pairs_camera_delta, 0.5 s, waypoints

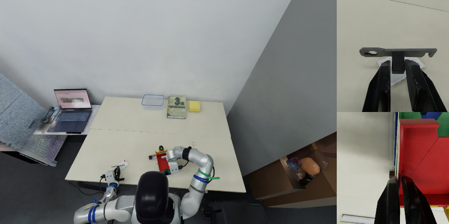R 13 307 901, -3 44 90, -97 21 -14, 2. L -341 386 936, -8 -51 85, 98 -17 -1, 13. Camera 1021, -2 -62 -79

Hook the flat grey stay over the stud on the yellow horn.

R: position x=+0 y=+0 z=+0 grip=-2 | L: position x=+125 y=-58 z=+5 rotation rx=+3.4 ry=+21.5 rz=+28.7 grip=-13
